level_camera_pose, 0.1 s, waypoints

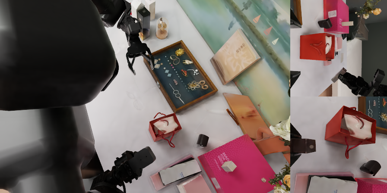R -24 768 56, 36 87 34, 53 11 -84, 23. L -6 718 411, 31 34 -89, -94 -1 -33, 74. Camera 936, 0 93 38, 100 0 0
R494692264536587534553511416023 L499680353531534411406499467074

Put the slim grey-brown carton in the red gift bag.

R505685275525594522547508412011 L499679353531534411406499467076
